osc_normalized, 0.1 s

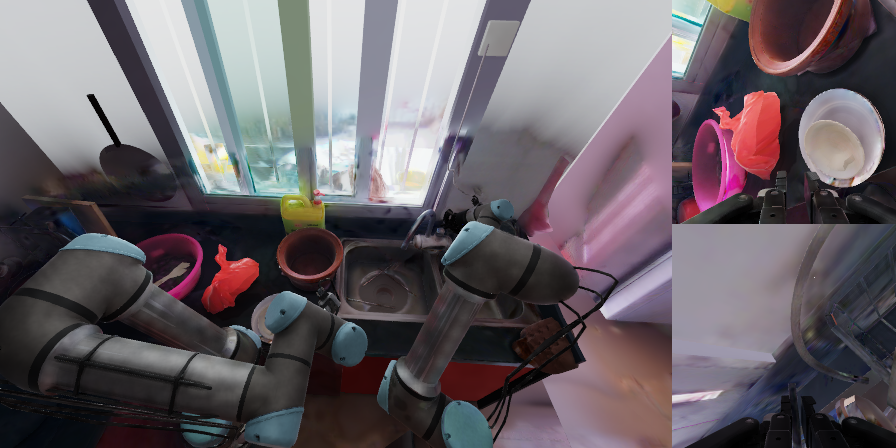R 756 -453 257, 51 28 -81, -52 -65 -55, 12. L 240 153 392, 49 57 -66, -33 -59 -74, 18. Camera -99 0 1113, 70 3 -72, 5 -100 1

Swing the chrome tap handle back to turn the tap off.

[-0.025, -0.016, 0.000, 0.055, 0.030, -0.087, 0.73, 0.000, 0.000, 0.000, 0.000, 0.000, 0.000, 0.58]
